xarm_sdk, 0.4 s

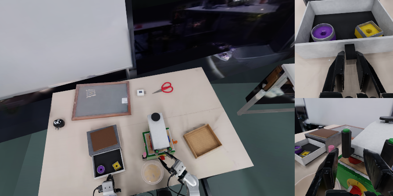R 255 -85 159, 66 75 -2, 75 -66 0, 39. L 160 190 37, 87 18 -46, 20 -98 0, 16. Camera 73 -4 1067, 50 1 -87, 3 -100 1
right.set_servo_cartesian([254.9, -85.5, 159.0, 171.1, -88.6, 57.7])
right.set_gripper_position(407)
left.set_servo_cartesian([159.7, 190.2, 37.3, -179.8, -62.3, 11.3])
left.set_gripper_position(163)

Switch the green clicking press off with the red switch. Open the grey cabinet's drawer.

right.set_servo_cartesian([252.5, -82.3, 160.9, 248.6, -89.5, -19.7])
right.set_gripper_position(405)
left.set_servo_cartesian([157.7, 189.7, 37.3, -179.8, -62.3, 11.3])
left.set_gripper_position(41)
